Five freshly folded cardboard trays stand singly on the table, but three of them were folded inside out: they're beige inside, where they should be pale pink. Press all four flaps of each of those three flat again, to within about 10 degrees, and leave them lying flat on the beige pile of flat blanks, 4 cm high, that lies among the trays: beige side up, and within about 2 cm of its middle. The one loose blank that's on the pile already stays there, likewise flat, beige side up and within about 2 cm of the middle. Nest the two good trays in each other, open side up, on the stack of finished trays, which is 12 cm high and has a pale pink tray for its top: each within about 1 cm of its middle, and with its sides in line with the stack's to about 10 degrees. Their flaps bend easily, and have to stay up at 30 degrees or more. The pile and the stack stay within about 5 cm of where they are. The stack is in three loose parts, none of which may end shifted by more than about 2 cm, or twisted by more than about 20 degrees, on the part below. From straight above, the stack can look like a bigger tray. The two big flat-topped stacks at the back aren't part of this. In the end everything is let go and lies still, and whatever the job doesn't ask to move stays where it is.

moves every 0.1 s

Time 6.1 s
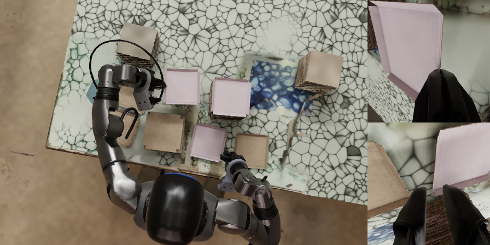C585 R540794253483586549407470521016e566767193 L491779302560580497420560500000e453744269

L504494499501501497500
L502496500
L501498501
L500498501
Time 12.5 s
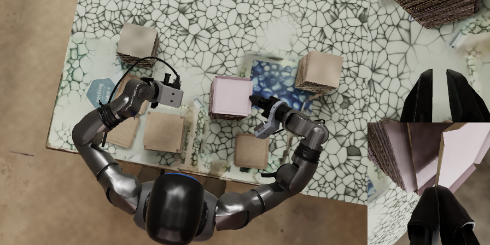C585 R553764292439563548431428507000e577743233 L501770297563576515483532407013e440743262

R502498502e504489496 L476504504483465493500
R502499502 L473505504483465493500e491514489
R499498503 L471506505484465493500e493516489
R503496502 L467506506485465493500
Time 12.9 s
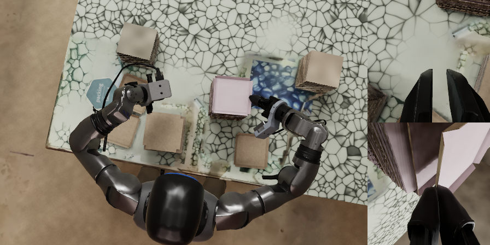C585 R553764293439563548431428507000e578741232 L492773298561575524525510404013e437747258

R503497501 L465506507485465494500
L460511506484465494500
Re502492497 L455515506483465493500
Re502491497 L445521507484466494500
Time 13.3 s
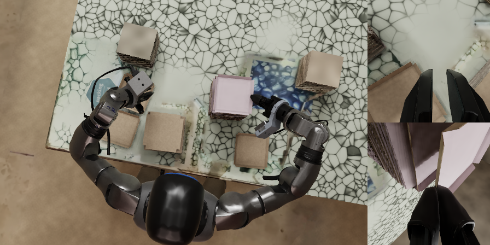C585 R554763293440563549431428507000e579740232 L479778299555577532562488423013e434753253

L440524508486468494500
R498502499 L437527508488471495500
L437527509489473496500
L443525508491477497500
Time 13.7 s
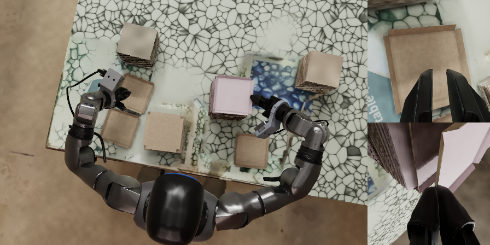C585 R554764293440563549430428507000e579739231 L459788301549579536582471451013e431755247

L447524507492479498500
L465515503495487500500
Re501494499 L480507501497494502500
Re501494499 L491503498499499503500
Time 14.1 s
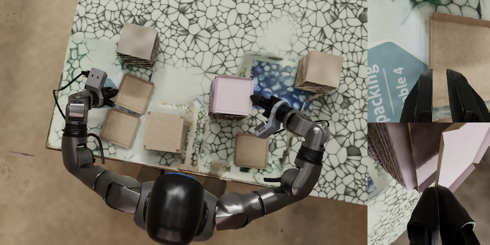C585 R554763293440563549430428507000e579738231 L450793303547580538587466465013e430754246

L493502498500499503500
L493501498
L494501498
L496501499
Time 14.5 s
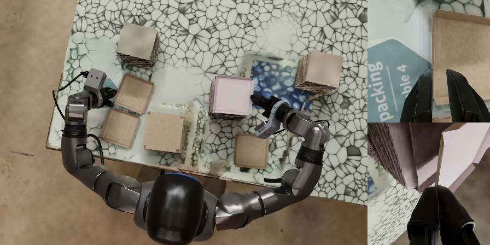C585 R554764293440563549430429507000e579738231 L449793303545580539588467465013e430754246

L497501499
L498500500
hold
hold
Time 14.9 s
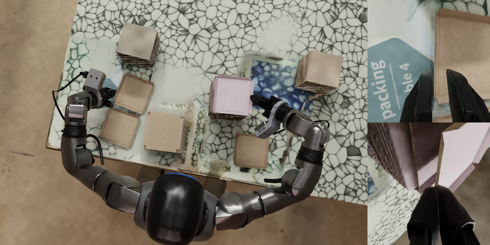C585 R554764293440563549431428507000e579738231 L448793303544581539588468466013e430754246

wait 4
R499506502499499492500 L502508503
R498512504498499484500 L504516505
R498516504497499479500 L506520507
R497517502497499478500 L507520506
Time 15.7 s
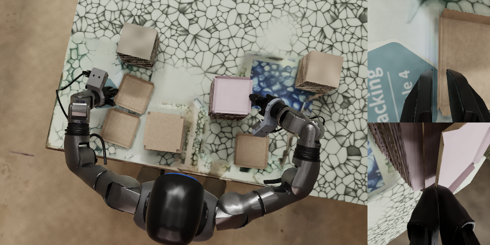C585 R554767294452574547418443507000e579737232 L450798304544581539588468466013e432756247

R498511501498499486500 L505515505
R498506500499499493500 L504511503
R500503500 L503507502
R500502500 L504506501
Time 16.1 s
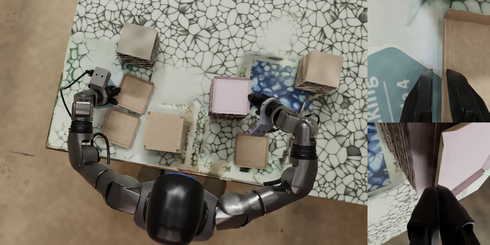C585 R553768294458578546414450507000e579736232 L450801306544581539589469466013e433757248

L503504501
L503503500
L502502500
L503502500
L503502499
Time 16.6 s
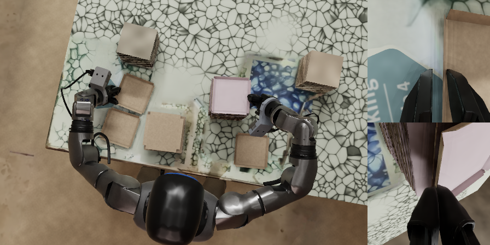C585 R553769294458578546413450506000e578736232 L451801306544581539589469466013e434758249

L503502499
L502502499
L502502499
L501502499
L501501498
L501501498
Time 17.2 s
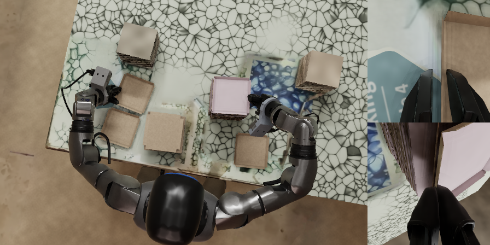C585 R553769294459579546413451506000e578736233 L451801306544581540588469465013e434758249

L500501499
hold
L500501499
hold
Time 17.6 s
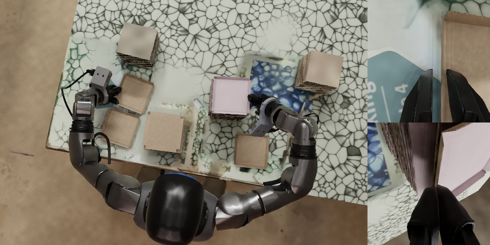C585 R553769294459579546413451506000e578736233 L451801306544581540588469465013e434758249

hold
R503493500500501501514 L500502499499499500487
R506486499500501500514 L500503499499499500487
R514480492494507506510 L499502500
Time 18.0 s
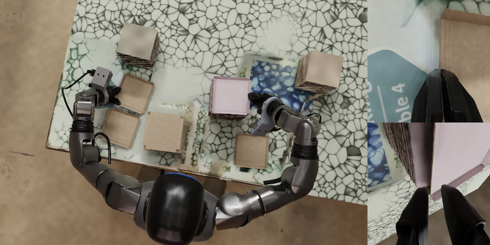C585 R555765294460579547413451508013e578735232 L452801306545581539588468465002e434758249

R520480484488512511500 L498502500
R522489477482519517500 L499491500499499497500
R520497474478522520500 L499480500497499494500
R518504471477525522500 L499464500496499490499
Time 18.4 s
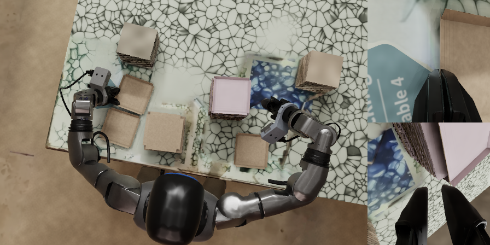C585 R564761286457581540427443537013e580729228 L451798305547581536587463468001e433756250

R516506471477526522500 L500451504497500486499
R513515463477526522500 L501450502496500485500
R507521458478525522500 L500454501496500486500
R501530453480523520500 L499472500497500491500
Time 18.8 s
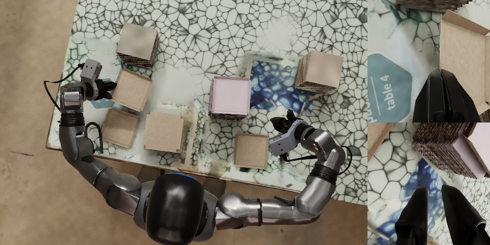C585 R570767272450581532458445572013e581726218 L452783306560574532580448470000e432747253

R494534453483521518500 L499487500499499496500
R491539451485518516500 L499495501
R491541451486517514500 L498494503
R492544448486516512500 L499493504503500500500
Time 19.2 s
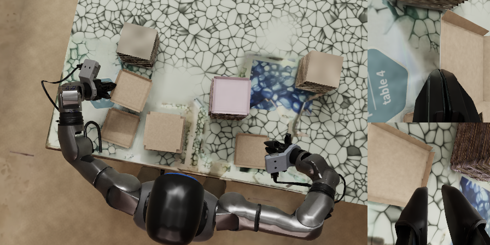C585 R566781255442576530486454588013e580722210 L451782305561573530579446472000e432746254

R493544447486517512500 L499493504504500500500
R495540450486515510500 L500494503
R497537453487514509500 L500496502
R499523469491509506500 L499498501
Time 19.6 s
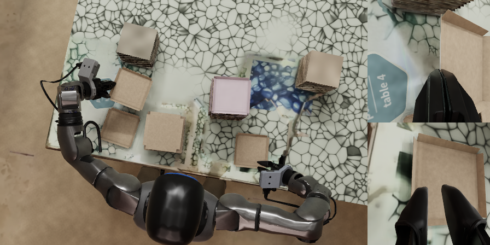C585 R563793241437572530506466594013e580724209 L451780306561572532579446471000e432746253

R502512481494505502500
R503504490497502500500
R502503491497501499500
R502503491497501499500
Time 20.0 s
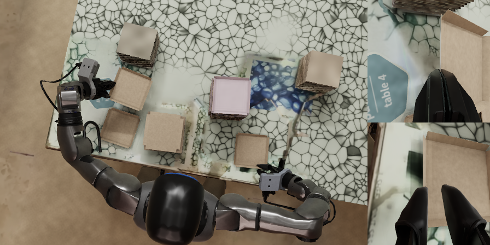C585 R564794240437572530508467594013e581725210 L451780306561572533579447470000e431746253

R502503491497502500500
R502503493497501500500
R501501496
R501501498
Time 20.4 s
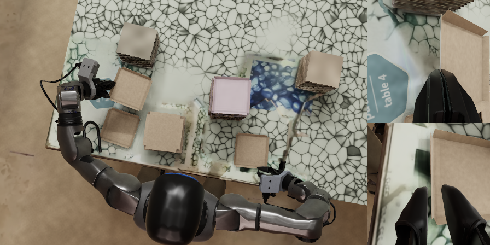C585 R564795238437572529508469595013e581725209 L451780306561572533579447470000e431746253

hold
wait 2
R496506502 L514501489498509498500
R492512505 L528501478496517495500
R489515506 L542501466493526493500
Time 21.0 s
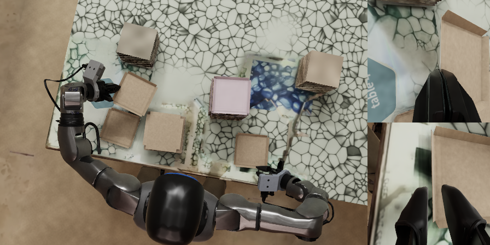C585 R563798239438573529509470595014e581726210 L457780301567571523573443462000e431746253

R488514506 L547501461492529492500
R491510504 L549501458492531492500
R493507503 L550501459492532492500
R495504502 L549501460493530492500
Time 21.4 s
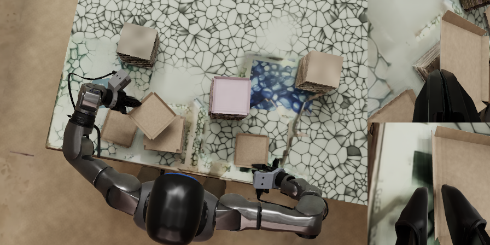C585 R561801240438573529509470595014e581728211 L474780288576564490549433445000e433747254

R495504502 L544502462493528493500
R496502501 L527501476495517496500
R496501501 L512500489497508498500
R497501500 L503501497
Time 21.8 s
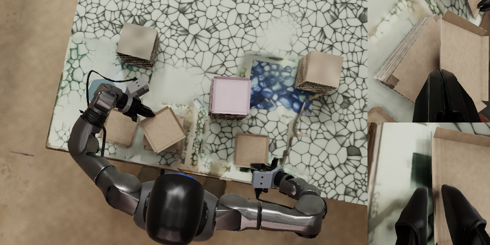C585 R560801240438573530510470595014e582728211 L483780280575559472535428440000e435749256

R498501500 L502500499
R498501500 L502500500
R498501500 L502500500
R498501500
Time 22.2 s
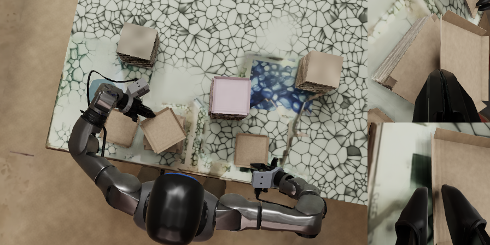C585 R560801240438573530509469595014e582728211 L483780280576559471534427440000e435749257

R498501499
hold
hold
hold
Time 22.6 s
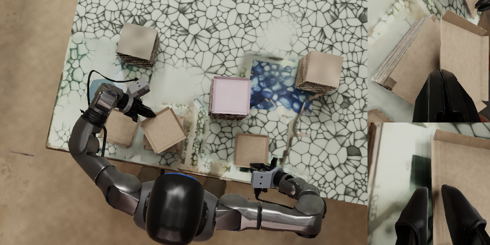C585 R559801240438572530509469595014e582728211 L483780280576559471533427440000e436749256

hold
R500502499500500500487 L500507500505500503500
R500503499500500500487 L500513499509501505500
L500515499513502507500
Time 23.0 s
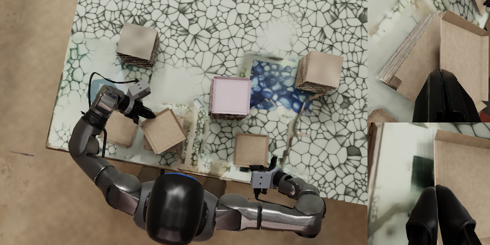C585 R559802240437572530509469595002e582728211 L483783279573563474536432436000e435751255

L500514500515502507500
R498495500506500499500 L500513501515501507500
R495488501513500498500 L500511501515501507500
R492479502522500498500 L500505502510501504500
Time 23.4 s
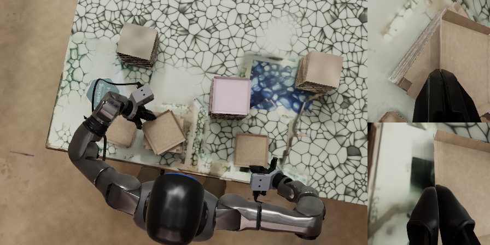C585 R559800241439570537509460591000e581727210 L483788279567572484540446426000e434753253

R489472504529499498500 L500502501505500502500
R488472503530498498500
R487473502528498498500 Le497494500
R491483501518499499500 Le497493501
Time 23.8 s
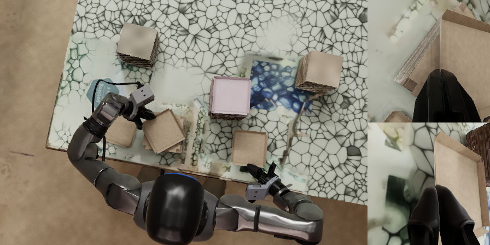C585 R555791242441556558507431572000e580722208 L483788280566574487541450424000e434753252

R496491499508500500500
R499497499
R500499498
R500499498
